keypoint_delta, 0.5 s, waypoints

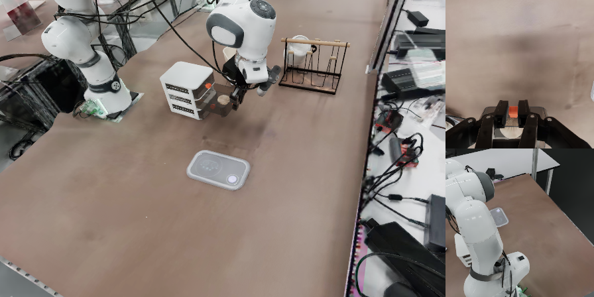R -20 628 758, -24 95 18, -51 3 -86, 15. Camera 708, -9 75 65, 99 12 0

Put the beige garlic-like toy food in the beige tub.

R503458495506500520480498472
